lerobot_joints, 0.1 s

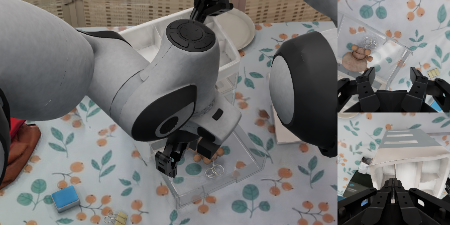R joints 8 30 -1 -82 22 105 22, 665 -82 251, -13 35 -93, -92 -38 -1, 2. L joints 11 13 -45 -134 19 144 33, 430 -42 122, 5 2 -100, -80 60 -3, 62. Camera -121 2 965, 61 -2 -79, -4 -100 0
{"right_j1.pos": 7.9, "right_j2.pos": 30.0, "right_j3.pos": -0.9, "right_j4.pos": -82.0, "right_j5.pos": 22.3, "right_j6.pos": 105.3, "right_j7.pos": 22.3, "right_grip.pos": 2, "left_j1.pos": 10.9, "left_j2.pos": 12.6, "left_j3.pos": -45.2, "left_j4.pos": -134.2, "left_j5.pos": 19.4, "left_j6.pos": 143.6, "left_j7.pos": 32.5, "left_grip.pos": 73}

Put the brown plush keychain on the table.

{"right_j1.pos": 8.1, "right_j2.pos": 29.6, "right_j3.pos": -0.8, "right_j4.pos": -84.1, "right_j5.pos": 22.1, "right_j6.pos": 105.9, "right_j7.pos": 21.3, "right_grip.pos": 1, "left_j1.pos": 3.1, "left_j2.pos": 28.4, "left_j3.pos": -41.2, "left_j4.pos": -116.9, "left_j5.pos": 30.5, "left_j6.pos": 136.1, "left_j7.pos": 40.1, "left_grip.pos": 73}
